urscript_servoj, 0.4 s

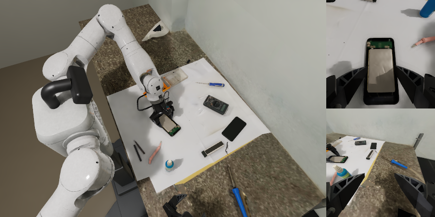R joints 10 57 -7 -128 55 31 47, 252 -423 177, 76 28 -59, 35 -94 1, 80. L joints 161 58 -138 -116 -99 30 6, 347 -6 14, 13 -40 -91, -95 -32 1, 75. Camera 147 -402 919, 21 46 -86, 91 -42 0
servoj([0.1801, 1.0023, -0.1203, -2.2406, 0.9518, 0.5336, 0.8265]) # right
rq_move(0) # right
servoj([2.8057, 1.0210, -2.4159, -2.0201, -1.7278, 0.5232, 0.1070]) # left
rq_move(17) # left

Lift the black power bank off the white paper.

servoj([2.7442, 0.9868, -2.4109, -2.0052, -1.6568, 0.5448, -0.0300]) # left
rq_move(148) # left
